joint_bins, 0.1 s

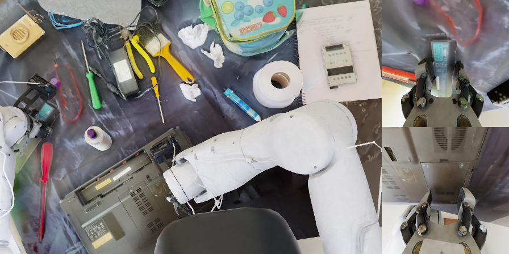R joints 23 -98 -51 -103 81 37 10, 256 1 55, 0 1 -100, 40 -91 0, 64. L joints 49 -51 -58 -63 48 -36 -67, 479 381 22, 16 -12 -98, -65 -76 -2, 47. Camera 193 15 1286, 17 -3 -99, -15 -99 0

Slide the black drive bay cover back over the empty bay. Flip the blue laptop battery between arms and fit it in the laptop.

127 128 127 129 127 128 128 131 127 127 128 129 128 128 127 41
